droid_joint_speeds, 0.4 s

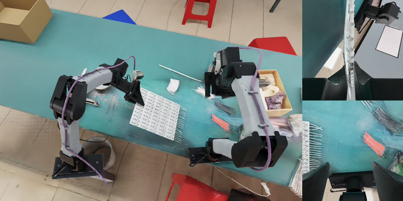R joints -3 70 70 -71 0 2, 221 -323 194, 33 -2 -94, -8 -100 0, 71. L joints -28 119 83 -47 65 -12, 246 0 116, -39 -82 -42, -10 -41 91, 7. Camera -145 -23 902, 46 -2 -89, -7 -100 -1

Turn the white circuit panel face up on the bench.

[0.00, 0.00, 0.00, 0.00, 0.00, 0.00, 0.17, 0.02, 0.14, -0.07, 0.14, 0.00, 0.13, 0.98]
